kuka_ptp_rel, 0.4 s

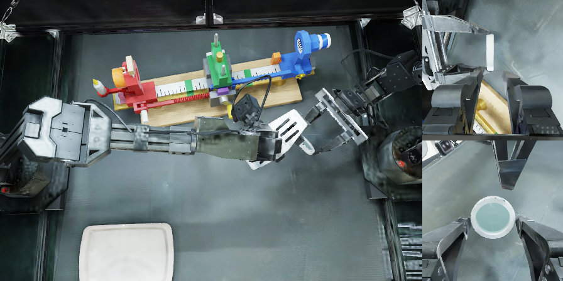R joints -64 1 68 76 72 -154, 40 -225 94, -51 77 -38, 85 52 -9, 56. L joints -1 39 -28 24 47 -138, 34 -178 126, 27 -54 -79, -46 65 -60, 24. Camera -171 13 885, 27 -1 -96, -3 -100 0

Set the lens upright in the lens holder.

R: GRIP(14.5)
L: PTP_REL {A1 0.41, A2 1.75, A3 -1.52, A4 -0.16, A5 -0.39, A6 0.36}
L: GRIP(22.7)
